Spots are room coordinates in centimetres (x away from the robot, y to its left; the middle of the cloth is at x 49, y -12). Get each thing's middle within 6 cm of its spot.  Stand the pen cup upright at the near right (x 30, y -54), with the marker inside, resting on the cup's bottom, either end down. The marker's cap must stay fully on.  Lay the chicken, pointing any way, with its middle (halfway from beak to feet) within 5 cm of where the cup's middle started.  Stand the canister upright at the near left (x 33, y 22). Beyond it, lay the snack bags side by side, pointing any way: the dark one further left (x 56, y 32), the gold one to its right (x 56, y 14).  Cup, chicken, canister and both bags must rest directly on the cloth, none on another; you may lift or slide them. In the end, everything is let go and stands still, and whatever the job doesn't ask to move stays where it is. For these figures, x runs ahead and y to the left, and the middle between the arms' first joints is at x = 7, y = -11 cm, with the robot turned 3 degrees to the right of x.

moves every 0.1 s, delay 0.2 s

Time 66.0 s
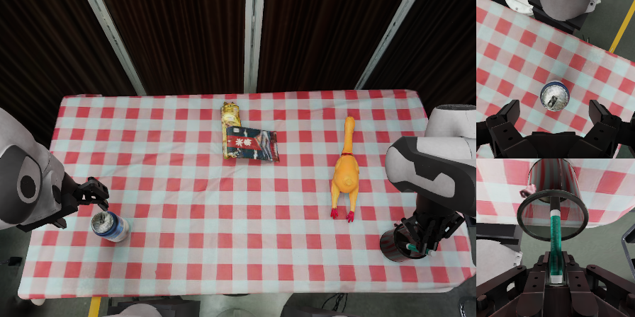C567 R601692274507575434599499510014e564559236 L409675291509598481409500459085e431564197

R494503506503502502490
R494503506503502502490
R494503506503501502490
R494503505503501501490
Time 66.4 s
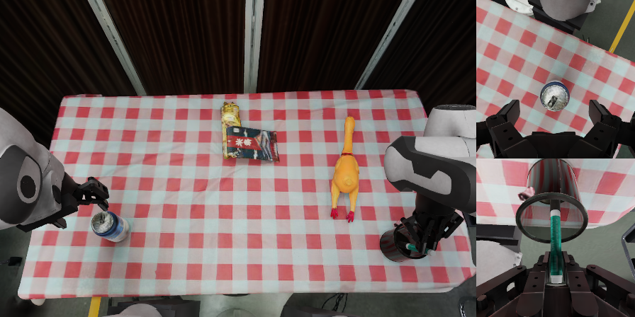C567 R601692274507575434600499510014e564560237 L409675291509598481409500459085e431564197

R494503505503501501490
R494503505503501501490
R494503505503501501490
R494503505502501501490
R494503505
R494502504
R495502503
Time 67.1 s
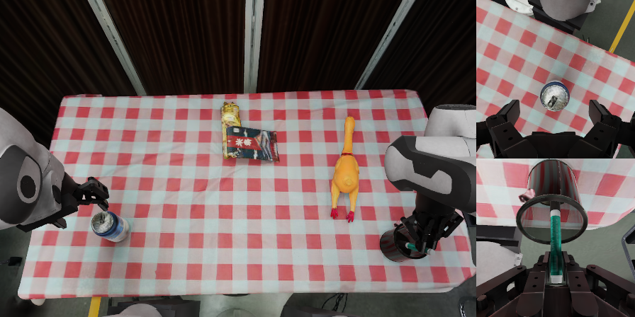C567 R601692275507575435600499510014e564560237 L409675291509598481409500459085e431564197

R495502503
R496502503
R496502503
R496502503
R495502503
R495502503
R496502503
R497502502
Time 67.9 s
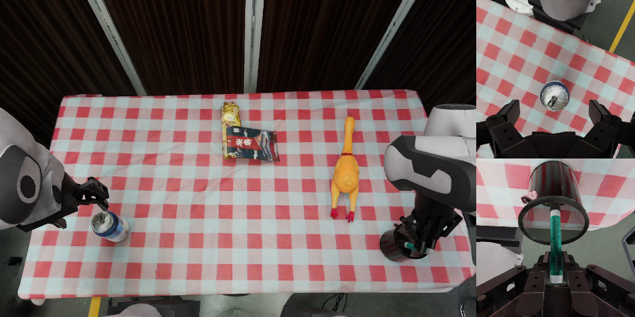C567 R600692275507576435600499510014e564560237 L409675291509598481409500459085e431564197

R497501502
R497501502
R497501502
R497501502
R497501502
R498501501
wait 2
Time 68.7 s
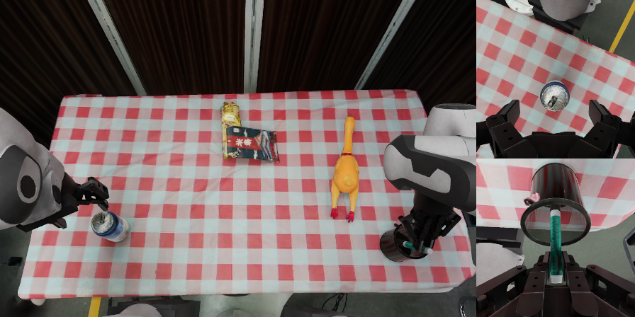C567 R600693275506576435600500509014e564560237 L409675291509598481409500459085e431564197

hold
R499501500501501500524 L509502507500494501463
R499500500501501500524 L517504514500487502463
R499500500500500500524 L527506522499480502465
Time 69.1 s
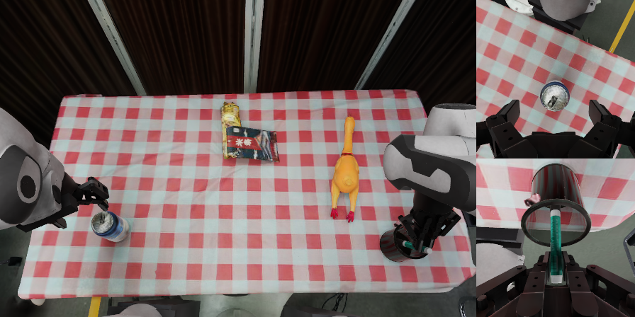C567 R600693276506576435600500509014e564560237 L409675291509598481409500459084e431563197

R499500499500500500516 L533509529500476503480
R499491503 L535511533500474504495
R499483507 L535512534500473504500
R498469513 L533512532499475504500
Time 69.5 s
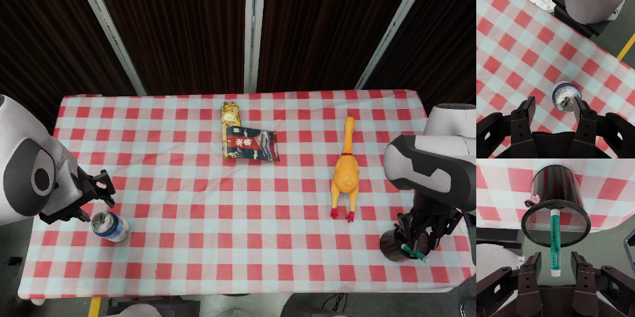C567 R600693276506576436600500509038e564560237 L417675296511598482419499442048e431562200

R496458517 L530511530500476503500
R495457516 L524509525500480503500
R493453516 L523509525501480503500
R493451515 L524509526501479503500
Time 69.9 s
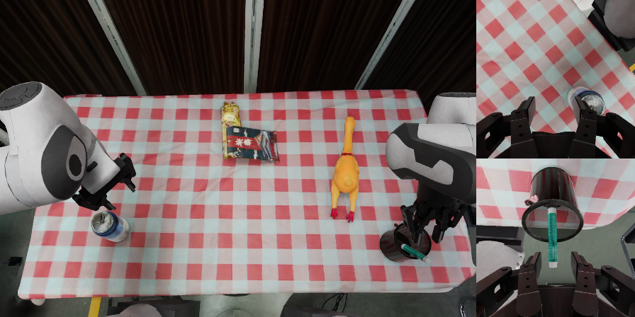C567 R601687280507575435600499509038e564559237 L427678304512598484436495423048e431560209

R494457511 L522508523501482502500
R494460509 L525508525501480502500
R495464507 L529509528501477502500
R495473502 L532510532501474503500
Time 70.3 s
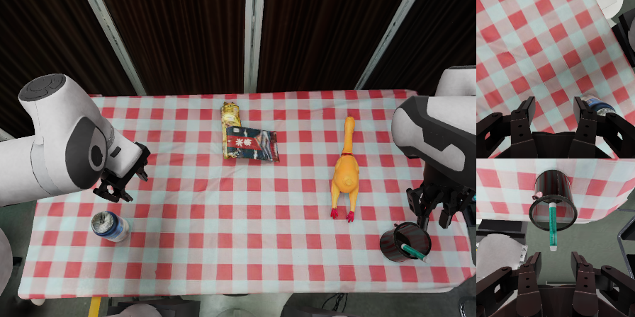C567 R600676286507576435600499509038e564559234 L434680310512598485453493412048e432558216

R496481499 L535511533501473503500
R497487496 L536512534501473503500
R497490494 L536512534501472503500
R497490494 L535512534501472503500
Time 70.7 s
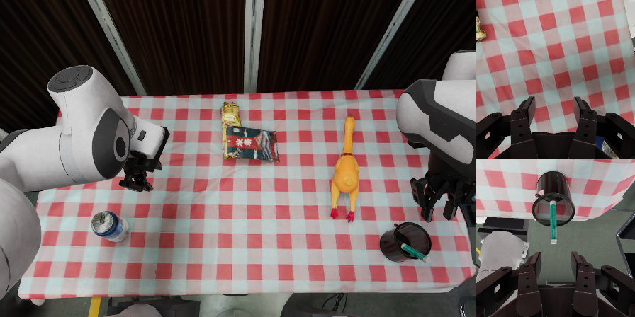C567 R599671288507576435600499509038e564559233 L443682317512599488477491403048e433558223

R497491494 L535512535501472503500
R497491494 L535511535501472502500
R497491494 L535511535501472502500
R497491494 L535511535501472502500
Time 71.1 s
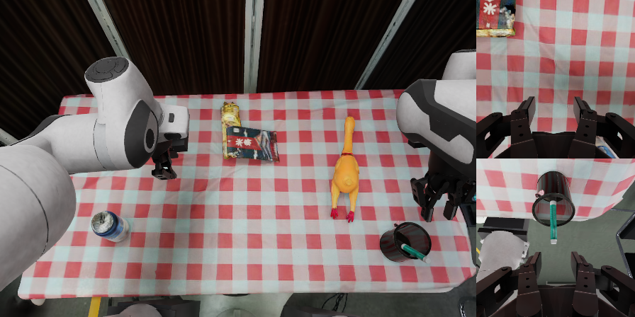C567 R599671288507576435600499509038e564559233 L454685326511599491505490401048e435558233

R497491494 L534511535501472502500
R497491495 L533511535502473503500
R498493496 L532511536502473504500
R499496497 L531510536502474505500
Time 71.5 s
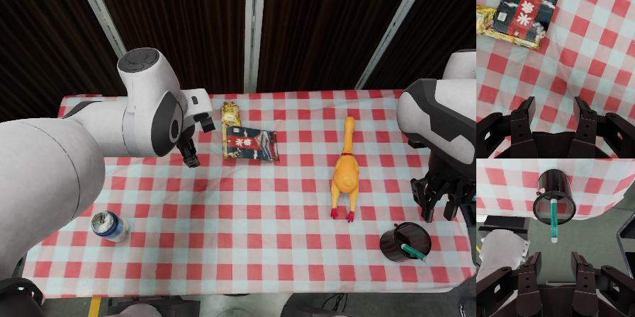C567 R599670288506576435600499509038e564559232 L466687334512599493535489407048e436559243

R500498497 L531510536502474505500
R501500496 L531510537502474505500
R501501496 L532510538502474504500
R501501496 L532509538502474504500
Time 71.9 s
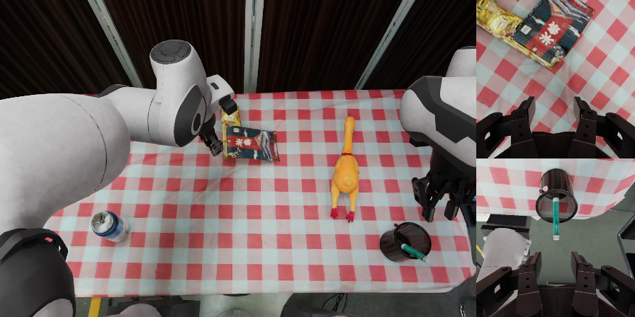C567 R598668288505576436600500509038e565558230 L476690342510599495560490421048e438561253

R501501496 L533509539502474504500
R501502496 L532509539502474504500
R501502497 L531509539502474504500
R502501497 L529508539502474505500
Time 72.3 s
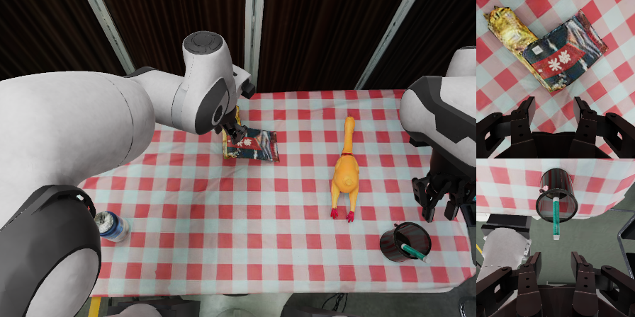C567 R598668288505576436600500509038e565558230 L487693351507600497580492441048e440566263

R502501498 L528507538501474505500
R502501498 L518504530501482504500
R501501498 L516502528501484504500
R501501498 L512501526502486504500
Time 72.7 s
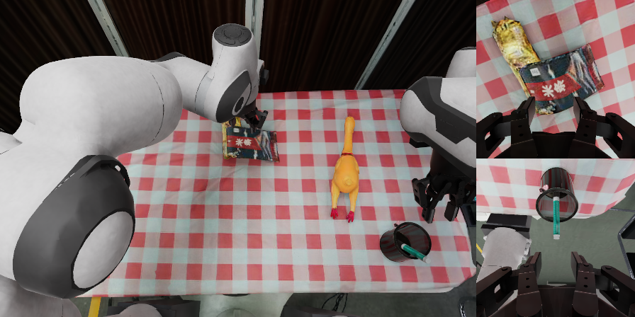C567 R598668287505576435600500509038e565558230 L498696359505600498594494465048e445571272

R501501498 L511499525502486504500
R501501498 L509498523503489504500
R502501498 L508498520502491504500
R502501499 L505497518502492504500
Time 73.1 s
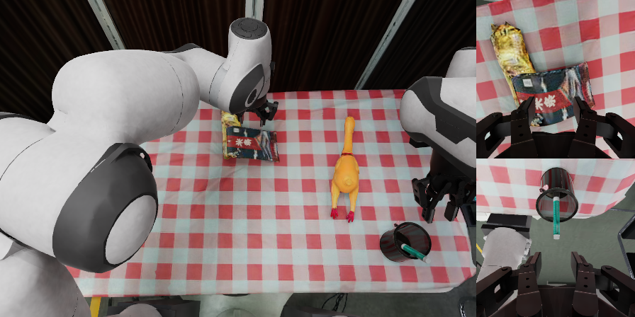C567 R598668287505576435600501509038e565558230 L504698364504600497598496481048e448576277

R502501499 L503497517502493503500
L502496517503494503500
L502496517503495503500
L502496516503495503500
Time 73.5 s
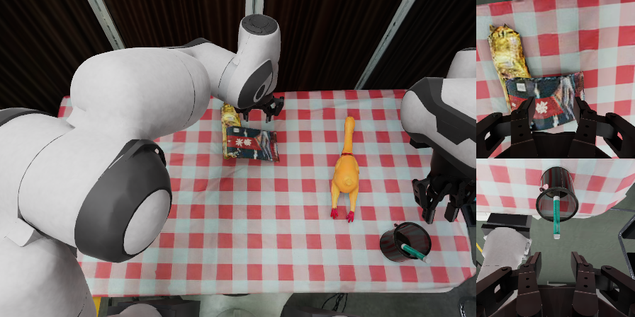C567 R598668287505576435600501508038e565558230 L507699366503600497599497490048e451579279

L501495515503495503500
L499495513503497503500
L497494511503499503500
L495494510503500502500
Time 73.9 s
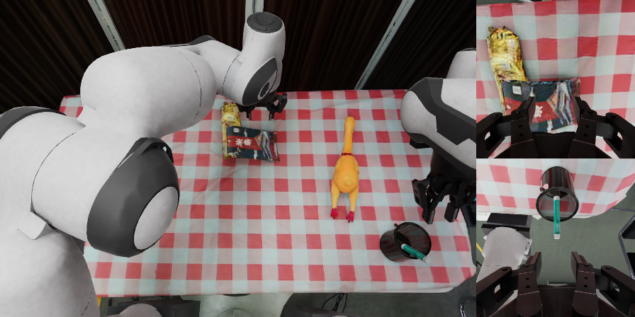C567 R598668287505576435600501508038e565558230 L509700368502600497600498495048e452580281

L494493509503500502500
L494493509503500502500
L494493509503500502500
L494493508503500502500
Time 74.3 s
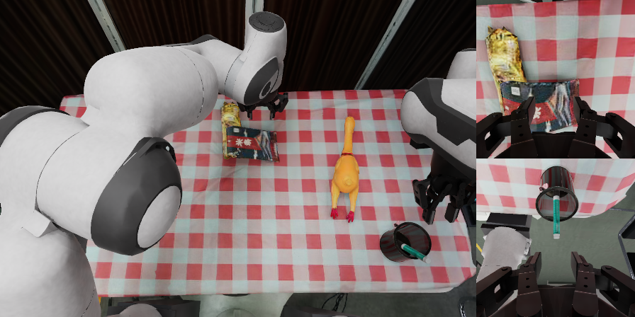C567 R598668287505576435600501509038e565558230 L509700369502600497600498496048e453581281

L494493508503500502500
L494493508503501502500
L494493508503501502500
L495493508503501502500
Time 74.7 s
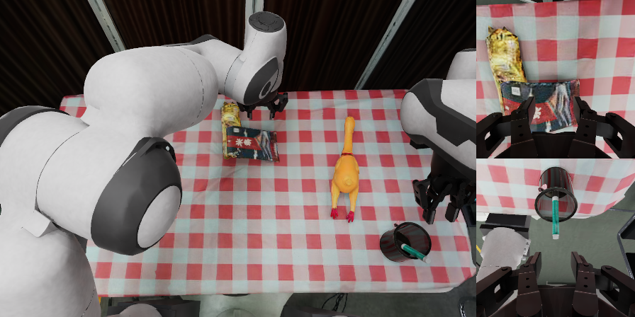C567 R599668287506576436600500509038e565558230 L509700369502600497600498496048e453581281

L494493508503501502500
L494493508503501502500
L494493508503501502500
L495493508503501502500
L494493508503501502500
L495493507503500502500
L496494506
L496495505
L496495505
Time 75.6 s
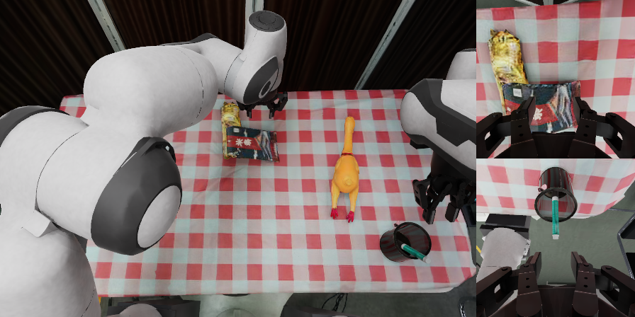C567 R599668287506576436600500509038e565558230 L509700370501600498600499496048e453581281

L496495505
L496495505
L496495505
L497495504
L498495503
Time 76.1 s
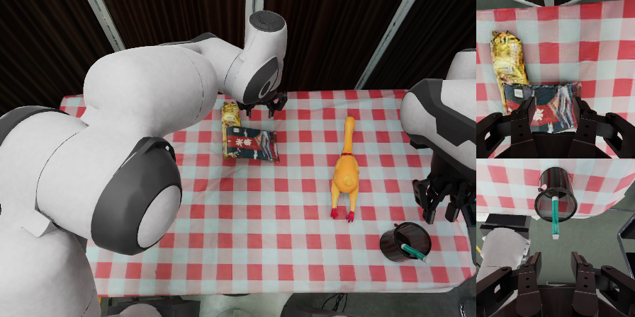C567 R599668287506576436600500509038e565558230 L509699370500600499600500496048e453581281

L499496501
L499497500
L499498499
L499498498
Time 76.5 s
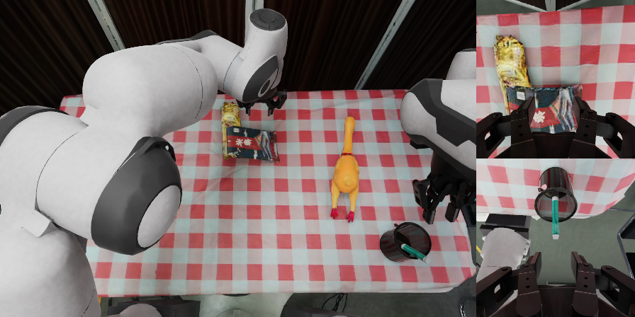C567 R599668287506576436600500509038e565558230 L508699371500600500600500496048e453581281

L499498498
L499498498
L499499498
L499499498
L499499498
L499499498
L499499498
L498507503500498500500
L498515509499496500500
L497526516499494500500
L498536522499493500500
L502543521500494499500
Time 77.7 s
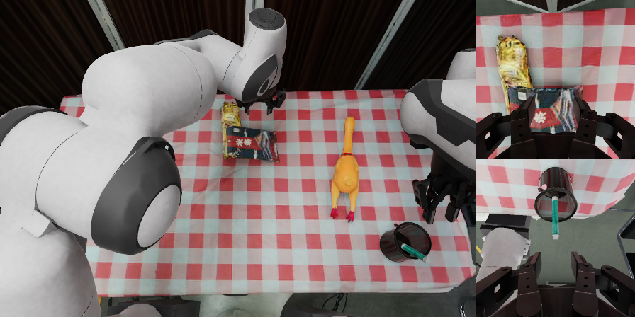C567 R599668287506576436600500509038e565558230 L507699372499600500600501498048e453582282

L505547519500496499500
L507544514
L508539511
L507533510
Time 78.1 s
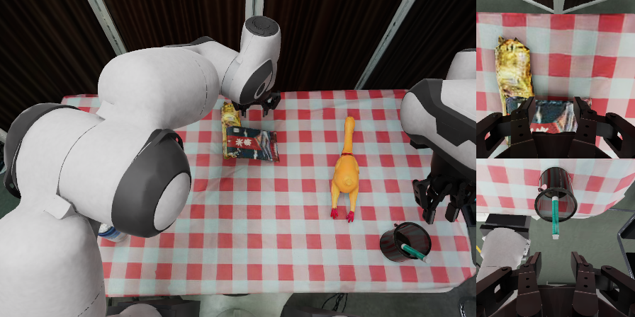C567 R599668287506576436600500509038e565558230 L505709375498600499600502504048e454587286

L507530510
L506521509
L505515509
L505509499
